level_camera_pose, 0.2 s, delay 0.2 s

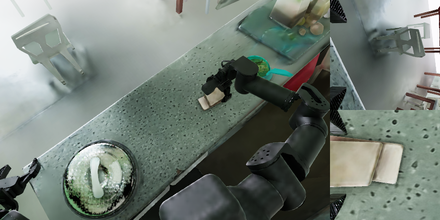R 281 992 491, 0 100 0, -59 0 81, 102. L -595 862 111, -19 57 80, 97 -1 24, 105. Camera 1010, 0 93 37, 100 0 0
R570748373500600500441500581102 L351716278481557580597499524105

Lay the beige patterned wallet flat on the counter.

R570748373500600500441500581035
